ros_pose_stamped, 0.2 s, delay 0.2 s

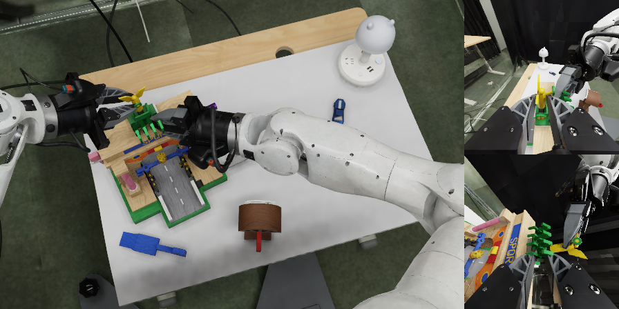R 485 -5 313, 49 82 -29, 40 8 91, 13. L 512 38 356, 18 -83 -53, -98 -20 -1, 15. Camera 83 -37 1230, 31 -8 -95, -26 -96 0
right_pose: {position: {x: 0.4853, y: -0.0046, z: 0.3130}, orientation: {x: 0.329, y: 0.733, z: 0.591, w: 0.066}}
right_gripper: {position: 0.0129}
left_pose: {position: {x: 0.5123, y: 0.0375, z: 0.3555}, orientation: {x: 0.675, y: -0.557, z: 0.379, w: 0.302}}
left_gripper: {position: 0.0148}

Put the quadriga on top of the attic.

right_pose: {position: {x: 0.4849, y: -0.0055, z: 0.3121}, orientation: {x: 0.332, y: 0.733, z: 0.590, w: 0.068}}
right_gripper: {position: 0.0252}
left_pose: {position: {x: 0.5123, y: 0.0376, z: 0.3539}, orientation: {x: 0.676, y: -0.557, z: 0.377, w: 0.301}}
left_gripper: {position: 0.0000}
